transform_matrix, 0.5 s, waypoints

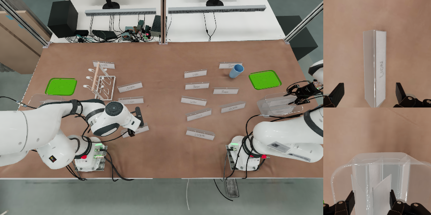R 318 -897 87, -6 18 -98, -99 -14 4, 61. L 124 229 102, -1 1 -100, -96 -29 1, 89. Camera -53 22 936, 35 1 -94, -1 -100 -1
right matrix: 0.136 -0.989 -0.063 0.318 -0.973 -0.145 0.177 -0.897 -0.184 0.037 -0.982 0.087; gripper: 0.061
left matrix: 0.294 -0.956 -0.009 0.124 -0.956 -0.294 0.011 0.229 -0.013 0.005 -1.000 0.102; gripper: 0.089

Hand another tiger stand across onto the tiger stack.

right matrix: 0.140 -0.990 -0.033 0.321 -0.972 -0.143 0.184 -0.899 -0.187 0.006 -0.982 0.081; gripper: 0.022
left matrix: 0.293 -0.956 -0.001 0.124 -0.956 -0.293 0.007 0.229 -0.007 -0.002 -1.000 0.105
